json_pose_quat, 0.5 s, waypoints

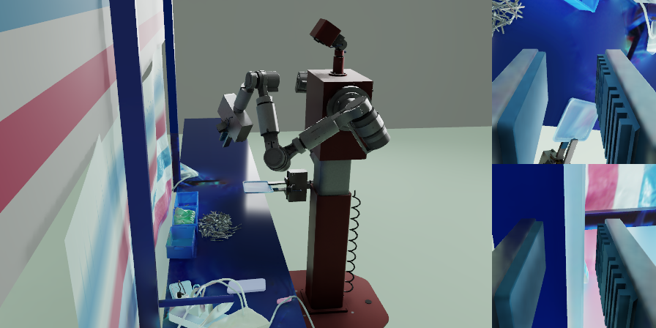R 202 -269 2, 100 5 1, -1 -1 100, 21. L 428 107 345, 26 -52 -81, 37 -73 58, 20. Camera 518 1777 866, -9 -93 -34, -100 10 0
{"right": {"position": [0.202, -0.269, 0.002], "rotation": [0.487, 0.486, 0.508, 0.519], "gripper": 0.021}, "left": {"position": [0.428, 0.107, 0.345], "rotation": [0.297, 0.927, 0.219, 0.068], "gripper": 0.020}}

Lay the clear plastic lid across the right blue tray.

{"right": {"position": [0.201, -0.267, 0.026], "rotation": [0.486, 0.487, 0.508, 0.518], "gripper": 0.000}}
